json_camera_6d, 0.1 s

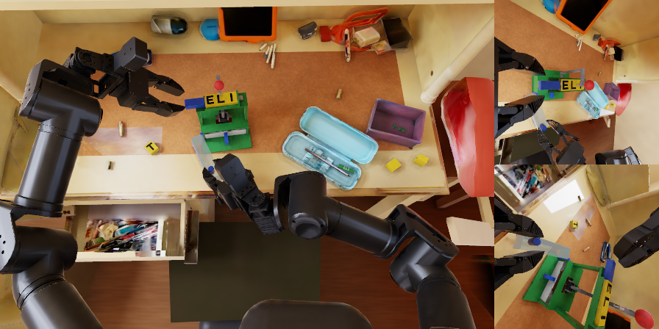R -87 11 948, -55 -38 75, 75 -62 23, 25. L -163 -152 886, 71 14 69, 13 94 -33, 39. Camera 974, 0 -33 -94
{"right": {"position": [-0.087, 0.011, 0.948], "rotation": [-0.377, -0.685, -0.623, 0.747, -0.622, 0.232], "gripper": 0.025}, "left": {"position": [-0.163, -0.152, 0.886], "rotation": [0.690, -0.320, -0.649, 0.126, 0.936, -0.328], "gripper": 0.039}}

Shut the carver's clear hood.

{"right": {"position": [-0.049, -0.013, 0.953], "rotation": [-0.435, -0.619, -0.654, 0.647, -0.720, 0.252], "gripper": 0.025}, "left": {"position": [-0.163, -0.152, 0.886], "rotation": [0.690, -0.322, -0.648, 0.126, 0.935, -0.330], "gripper": 0.040}}
